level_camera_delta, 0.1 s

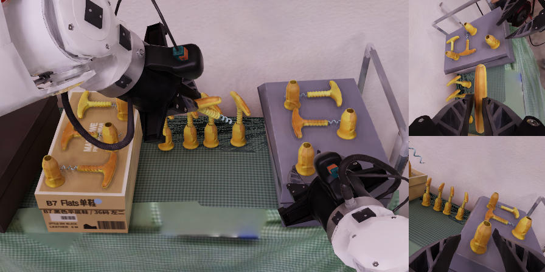R 146 543 486, -18 34 92, 91 -30 29, 45. L -21 433 504, 50 75 43, -1 50 -86, 13. Camera 728, -1 70 72, 100 2 0

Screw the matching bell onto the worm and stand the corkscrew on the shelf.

R517511510486508523501 L500500500500500500487
